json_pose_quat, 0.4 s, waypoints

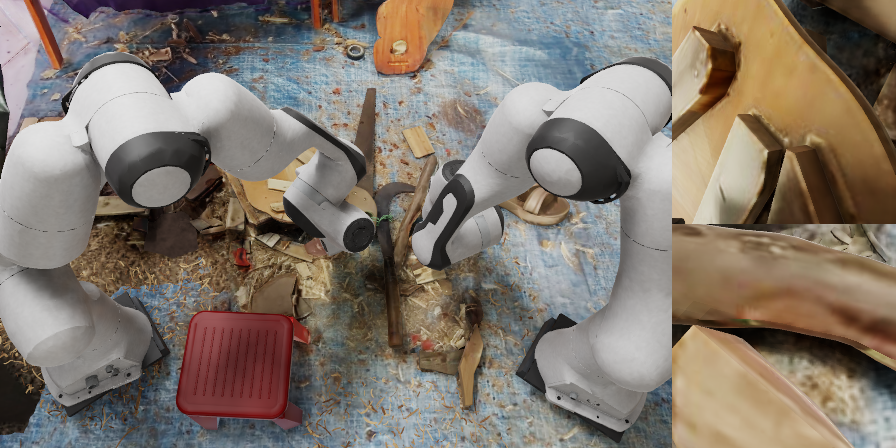R 293 -205 15, -1 1 -100, 100 -9 -1, 76. L 334 90 80, 61 39 -69, -60 -34 -72, 78. Camera -234 14 1115, 45 1 -90, 5 -100 1
{"right": {"position": [0.293, -0.205, 0.015], "rotation": [0.005, -0.738, -0.674, 0.002], "gripper": 0.076}, "left": {"position": [0.334, 0.090, 0.080], "rotation": [0.347, -0.799, 0.457, -0.181], "gripper": 0.078}}

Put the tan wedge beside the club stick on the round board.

{"right": {"position": [0.294, -0.204, 0.016], "rotation": [0.000, -0.739, -0.674, 0.003], "gripper": 0.069}, "left": {"position": [0.334, 0.092, 0.097], "rotation": [0.348, -0.797, 0.459, -0.181]}}
